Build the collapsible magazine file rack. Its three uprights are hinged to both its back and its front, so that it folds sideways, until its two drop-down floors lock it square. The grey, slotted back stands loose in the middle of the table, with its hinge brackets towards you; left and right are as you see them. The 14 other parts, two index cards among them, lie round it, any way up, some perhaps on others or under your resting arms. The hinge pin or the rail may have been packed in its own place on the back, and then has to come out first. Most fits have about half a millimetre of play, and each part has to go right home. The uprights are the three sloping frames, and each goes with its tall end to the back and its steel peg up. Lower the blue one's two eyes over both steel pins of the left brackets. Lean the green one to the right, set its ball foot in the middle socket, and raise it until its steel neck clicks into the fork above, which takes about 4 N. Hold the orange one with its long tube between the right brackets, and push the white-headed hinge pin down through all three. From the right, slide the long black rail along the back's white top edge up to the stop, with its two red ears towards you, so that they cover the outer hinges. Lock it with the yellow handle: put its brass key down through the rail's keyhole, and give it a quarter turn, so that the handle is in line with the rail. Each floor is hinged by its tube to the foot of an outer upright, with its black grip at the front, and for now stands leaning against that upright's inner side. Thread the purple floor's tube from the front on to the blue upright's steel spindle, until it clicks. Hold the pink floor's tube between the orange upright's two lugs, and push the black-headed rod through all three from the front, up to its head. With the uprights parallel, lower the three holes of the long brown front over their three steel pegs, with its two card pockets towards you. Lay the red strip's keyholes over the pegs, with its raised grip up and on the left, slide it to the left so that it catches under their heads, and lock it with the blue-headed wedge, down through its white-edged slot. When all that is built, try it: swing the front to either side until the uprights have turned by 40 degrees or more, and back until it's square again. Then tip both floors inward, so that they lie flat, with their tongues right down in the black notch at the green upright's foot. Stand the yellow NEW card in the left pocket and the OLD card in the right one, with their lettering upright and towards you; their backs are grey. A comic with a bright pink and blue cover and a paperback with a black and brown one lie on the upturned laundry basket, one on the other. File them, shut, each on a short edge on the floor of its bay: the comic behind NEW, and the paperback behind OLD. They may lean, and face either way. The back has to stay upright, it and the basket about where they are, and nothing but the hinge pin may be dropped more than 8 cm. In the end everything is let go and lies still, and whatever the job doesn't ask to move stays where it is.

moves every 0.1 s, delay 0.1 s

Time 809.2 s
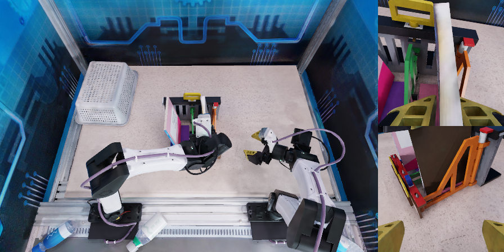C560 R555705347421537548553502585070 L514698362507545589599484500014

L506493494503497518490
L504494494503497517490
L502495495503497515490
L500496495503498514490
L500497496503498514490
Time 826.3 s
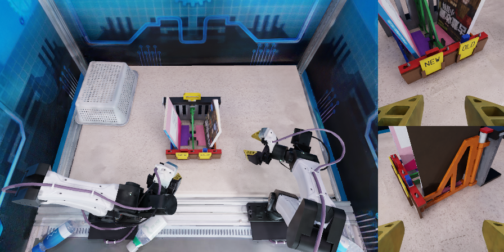C560 R555705347421537548553502585070 L482706318540551576588499453037

hold
hold
hold
hold
hold
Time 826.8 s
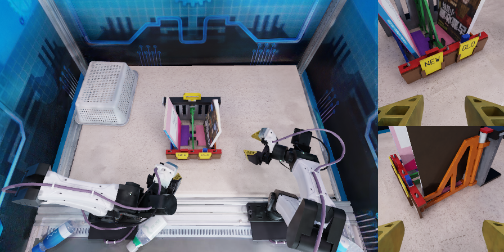C560 R555705347421537548553502585070 L482706318540551576588499453037

hold
hold
hold
hold
hold
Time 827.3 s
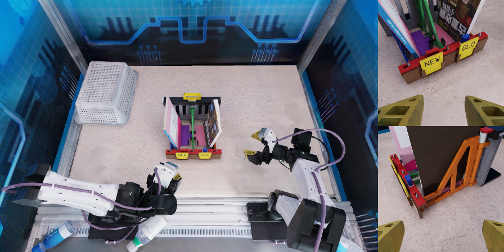C560 R555705347421537548553502585070 L482706318540551576588499453037

hold
hold
hold
hold
hold
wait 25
done
